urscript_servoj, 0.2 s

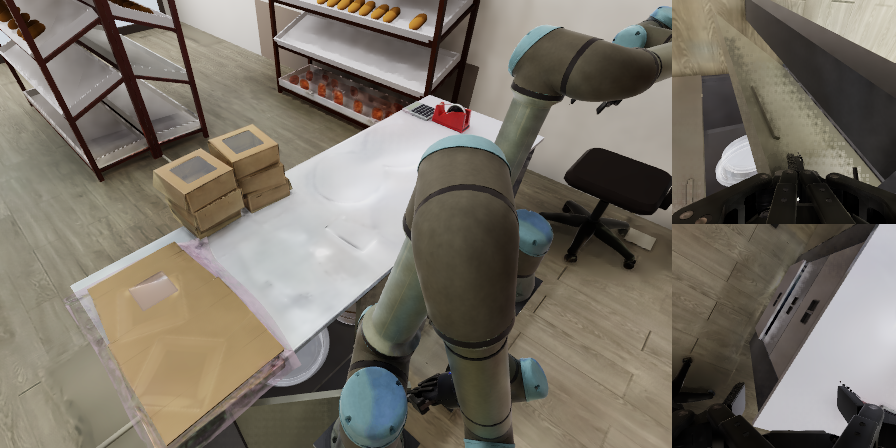R joints -10 -81 85 -95 -72 -39, 113 -891 689, 31 -6 -95, 83 50 24, 87. L joints -58 -81 152 -118 -89 -147, 10 147 337, 60 35 -72, -10 92 37, 1. Camera -142 542 1275, 51 -52 -68, -71 -70 0
servoj([-0.1788, -1.4216, 1.4917, -1.6571, -1.2536, -0.6860]) # right
rq_move(0) # right
servoj([-1.0141, -1.4123, 2.6588, -2.0527, -1.5506, -2.5581]) # left
rq_move(254) # left

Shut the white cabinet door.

servoj([-0.9674, -1.4147, 2.6642, -2.0581, -1.5095, -2.5162]) # left
rq_move(255) # left
